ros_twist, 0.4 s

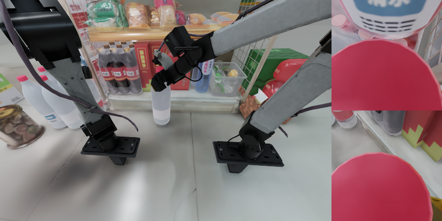R 232 67 282, 43 59 -68, 81 -59 0, 75. L 291 499 271, 66 25 -71, 36 -93 0, 75. Camera -246 1 549, 74 9 -67, 8 -100 -4

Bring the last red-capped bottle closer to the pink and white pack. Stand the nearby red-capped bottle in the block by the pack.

right_twist: {linear: {x: -0.001, y: -0.002, z: -0.034}, angular: {x: -0.02, y: 0.00, z: 0.00}}
right_gripper: {position: 0.036}
left_twist: {linear: {x: 0.001, y: 0.000, z: -0.018}, angular: {x: 0.01, y: 0.00, z: 0.00}}
left_gripper: {position: 0.034}
